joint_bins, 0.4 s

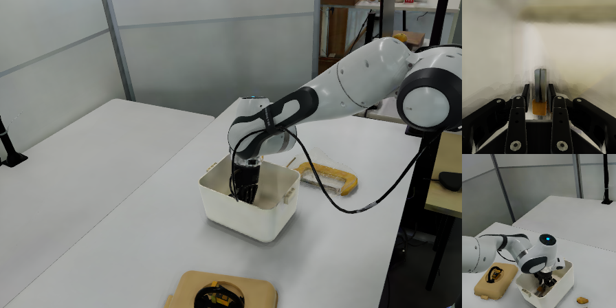R joints -3 23 0 -110 24 128 -21, 616 37 22, -2 33 -94, 5 -94 -33, 30. Camera 138 710 787, 49 -67 -55, -83 -55 -7

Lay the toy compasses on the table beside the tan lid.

129 129 127 129 128 127 128 86
